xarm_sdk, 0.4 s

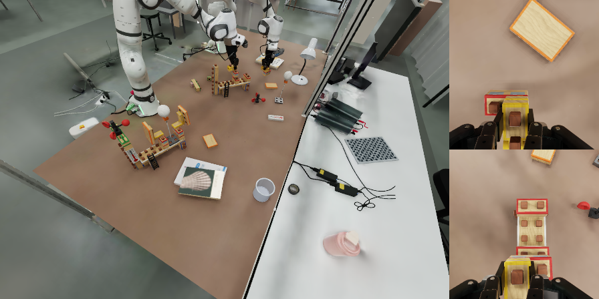R 390 -14 192, 16 20 -97, 79 -61 1, 32. L 557 278 96, 0 0 -100, -40 -92 0, 32. Camera 865 -1173 860, -23 55 -80, 89 46 6
right.set_servo_cartesian([390.4, -14.3, 191.7, 179.6, -15.0, 52.5])
right.set_gripper_position(304)
left.set_servo_cartesian([556.8, 278.0, 95.6, -179.8, -0.1, -23.3])
left.set_gripper_position(304)

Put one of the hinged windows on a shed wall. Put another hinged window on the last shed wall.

right.set_servo_cartesian([403.3, -7.5, 190.3, 179.7, -15.8, 51.5])
right.set_gripper_position(2)
left.set_servo_cartesian([556.6, 278.1, 95.5, -179.8, 0.0, -23.3])
left.set_gripper_position(0)
